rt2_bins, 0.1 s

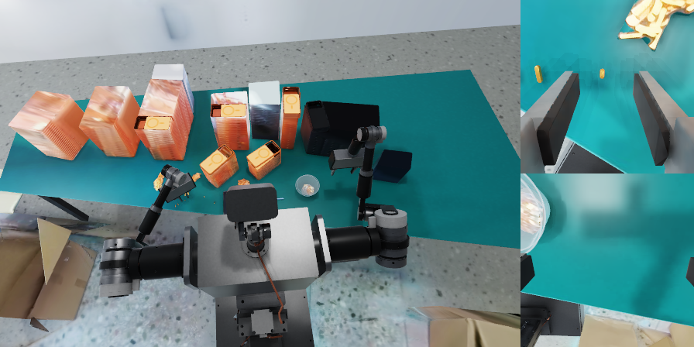R 391 -411 205, -1 1 -100, 1 -100 -1, 82. L 414 337 30, 0 0 -100, 47 -88 0, 28. Camera -191 -9 1401, 46 -3 -89, -9 -100 -2

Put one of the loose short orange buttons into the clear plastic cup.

0 128 128 128 128 128 128 1 128 128 126 128 128 127 208
